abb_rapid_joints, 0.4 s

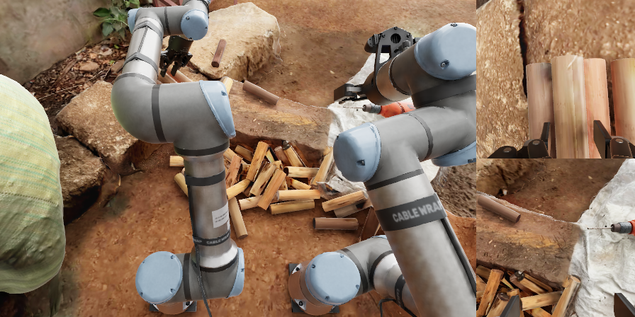R joints -71 -53 -112 -77 80 16, 377 -273 440, 50 -1 -87, 0 -100 1, 88. L joints -84 -127 -61 -90 119 -37, 705 282 219, -18 47 -86, 59 -65 -48, 45. Camera -96 20 964, 50 0 -86, 0 -100 0
T_ROB_R: MoveAbsJ [-71.3,-53.1,-111.6,-76.9,80.4,15.7], vmax, fine, tool0;
T_ROB_R: g_MoveTo 87.6;
T_ROB_L: MoveAbsJ [-83.8,-127.1,-61.3,-90.2,119.4,-36.6], vmax, fine, tool0;
T_ROB_L: g_MoveTo 44.9;

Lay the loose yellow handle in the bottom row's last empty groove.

T_ROB_L: MoveAbsJ [-88.2,-116.3,-74.4,-77.1,109.8,-13.8], vmax, fine, tool0;
T_ROB_L: g_MoveTo 55.8;
